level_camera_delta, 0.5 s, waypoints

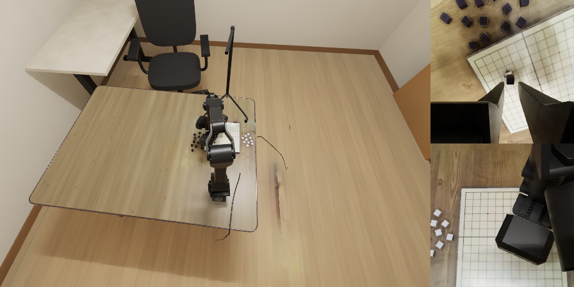R -3 795 473, 0 100 0, 47 0 88, 17. Camera 865, 0 88 48, 100 0 0

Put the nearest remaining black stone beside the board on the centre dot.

R432538470500474500499
